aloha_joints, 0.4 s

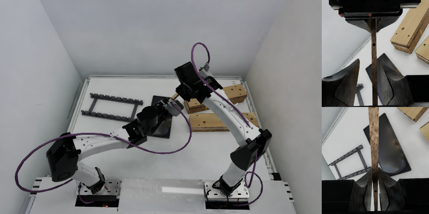R joints 35 96 107 -61 25 72, 366 -84 320, 72 0 -69, -49 -71 -51, 8. L joints -58 83 55 26 -24 32, 318 -30 307, 84 -55 -3, -48 -70 -53, 32. Camera -178 -6 972, 57 2 -82, 2 -100 -1
[-1.015, 1.452, 0.964, 0.456, -0.427, 0.552, 0.34, 0.613, 1.678, 1.866, -1.062, 0.444, 1.264, 0.09]

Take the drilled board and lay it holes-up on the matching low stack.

[-0.982, 1.277, 0.945, 0.293, -0.570, 0.549, 0.26, 0.440, 1.413, 1.426, -0.810, 0.319, 1.338, 0.00]
